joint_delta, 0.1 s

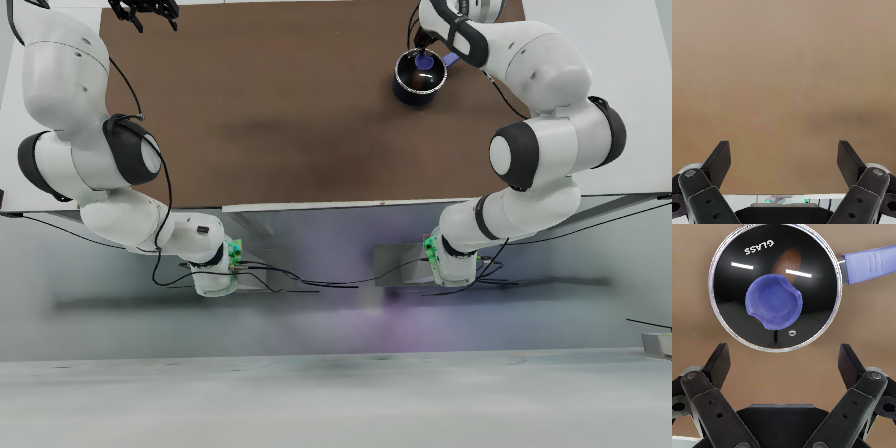R joints 1 -3 6 -117 0 115 0, 536 -331 206, 2 0 -100, 15 -99 0, 87. L joints -6 -2 5 -95 -1 90 2, 533 438 329, -7 -2 -100, 1 -100 2, 87. Camera -185 0 1137, 21 -1 -98, -4 -100 0

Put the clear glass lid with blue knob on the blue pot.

R494401478476517420461501 L500500500500500500500501
